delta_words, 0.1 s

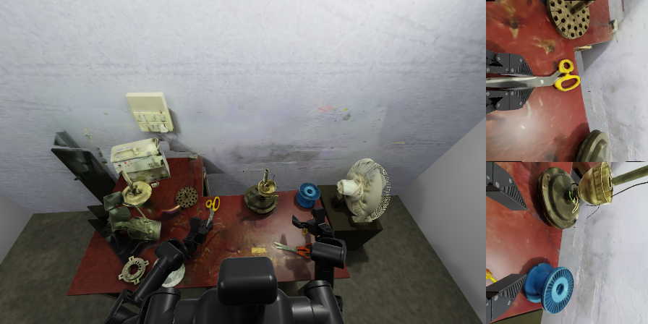R 352 1038 532, -24 59 77, 96 0 29, 108. L -173 1139 514, 18 64 75, 97 -1 -23, 20. Camera 1160, 2 75 66, 100 -3 0

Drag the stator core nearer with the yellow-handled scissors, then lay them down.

L right 0 close 20
